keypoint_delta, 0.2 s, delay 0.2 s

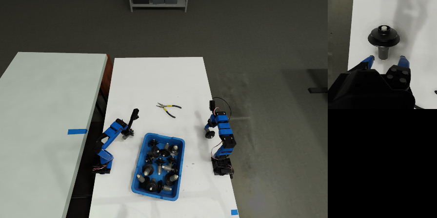R 298 879 388, 0 100 -3, -97 -1 -26, 45. L -203 880 347, 0 100 1, 61 1 -79, 46. Camera 954, 2 86 50, 100 -2 0

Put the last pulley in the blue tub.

R500512499505500502496500500 L499511499505500499500499506
